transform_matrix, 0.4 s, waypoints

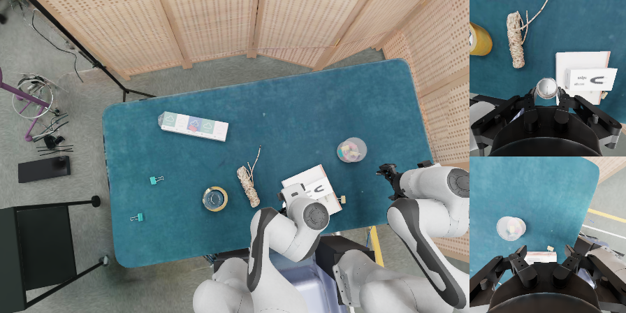R 334 -303 211, 0 0 -100, -93 -36 0, 85. L 270 25 138, 0 0 -100, 33 -94 0, 45. Camera 351 231 1181, 12 -1 -99, -6 -100 0
right matrix: 0.357 -0.934 0.002 0.334 -0.934 -0.357 -0.002 -0.303 0.003 -0.001 -1.000 0.211; gripper: 0.085
left matrix: 0.943 0.334 -0.001 0.270 0.334 -0.943 0.000 0.025 -0.001 -0.001 -1.000 0.138; gripper: 0.045

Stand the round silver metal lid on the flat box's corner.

right matrix: 0.357 -0.934 0.002 0.334 -0.934 -0.357 -0.002 -0.303 0.002 -0.001 -1.000 0.211
left matrix: 0.935 0.355 -0.001 0.229 0.355 -0.935 0.004 -0.052 0.001 -0.004 -1.000 0.119; gripper: 0.005
